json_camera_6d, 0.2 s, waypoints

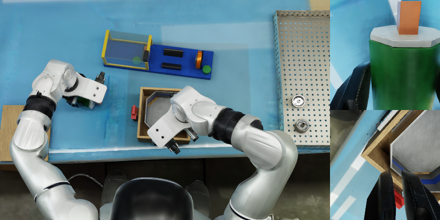R 41 36 845, -3 28 96, -65 -74 20, 10. L -226 -38 964, 9 26 96, -32 92 -22, 52. Camera 955, 0 -24 -97
{"right": {"position": [0.041, 0.036, 0.845], "rotation": [-0.763, 0.613, -0.202, -0.645, -0.738, 0.199], "gripper": 0.010}, "left": {"position": [-0.226, -0.038, 0.964], "rotation": [0.944, 0.286, -0.165, -0.318, 0.922, -0.221], "gripper": 0.052}}

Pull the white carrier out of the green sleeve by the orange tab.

{"right": {"position": [0.041, 0.036, 0.845], "rotation": [-0.759, 0.620, -0.200, -0.651, -0.733, 0.196], "gripper": 0.010}, "left": {"position": [-0.223, -0.036, 0.964], "rotation": [0.942, 0.287, -0.176, -0.321, 0.922, -0.216], "gripper": 0.049}}
